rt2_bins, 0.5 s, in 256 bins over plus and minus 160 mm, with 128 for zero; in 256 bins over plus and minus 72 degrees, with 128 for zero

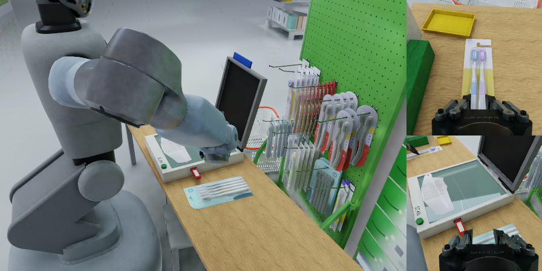R 360 -204 620, 33 61 -72, 88 -47 0, 37. L 321 504 454, 57 3 -82, 5 -100 0, 26. Camera -36 -909 1229, 38 75 -54, 89 -45 0

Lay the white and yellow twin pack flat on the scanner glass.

0 129 137 129 133 132 125 64 128 129 151 128 128 128 255
